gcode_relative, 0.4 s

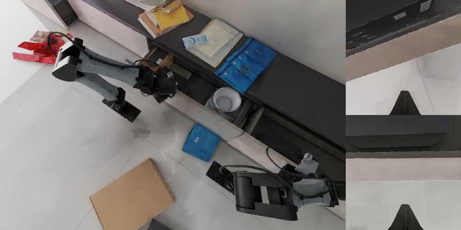R 168 -491 224, 39 -3 -92, 0 -100 3, 0. L 171 171 211, 39 1 -92, -32 -94 -15, 0. Camera -103 -79 959, 26 18 -95, 57 -82 0

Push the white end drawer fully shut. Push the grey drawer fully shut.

T1 G91 G1 X0.7 Y-0.3 Z-20.0 A-0.5 B0.1 C-0.2 S0.0
T2 G91 G1 X4.1 Y-5.0 Z-15.1 A-1.1 B-0.2 C-0.1 S0.0
